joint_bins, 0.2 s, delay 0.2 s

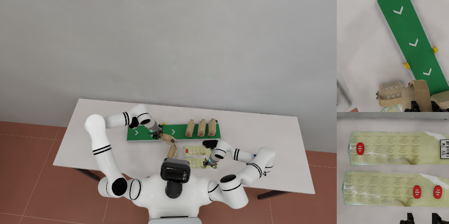R joints 34 73 -148 -111 56 67 63, 214 -236 78, 2 2 -100, 7 -100 -2, 35. L joints -96 -56 161 96 -112 -58 -132, 338 80 306, 12 -17 -98, 89 -42 18, 22. Camera -120 2 1398, 49 2 -87, 1 -100 -2

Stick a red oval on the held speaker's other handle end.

128 128 128 128 128 129 128 144 133 126 118 128 134 121 125 0
